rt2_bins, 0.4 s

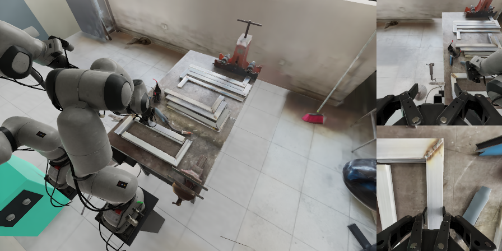R 445 -5 45, -1 -1 -100, 100 0 -1, 40. L 351 266 411, 50 -1 -86, 0 -100 0, 89. Camera 1 -559 971, 49 28 -83, 49 -87 0

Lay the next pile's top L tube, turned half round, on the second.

0 128 128 122 128 128 128 170 128 128 128 128 128 128 0
